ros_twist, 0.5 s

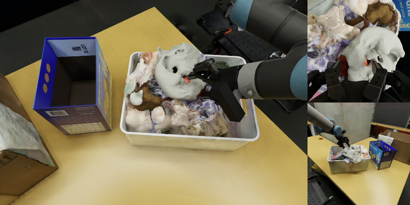R 603 6 208, 9 -64 -76, 10 -76 64, 60. Camera 893 143 686, -30 -34 -89, -74 67 -1

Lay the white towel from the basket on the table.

twist: {linear: {x: 0.000, y: -0.001, z: -0.002}, angular: {x: 0.00, y: -0.01, z: -0.01}}
gripper: {position: 0.018}
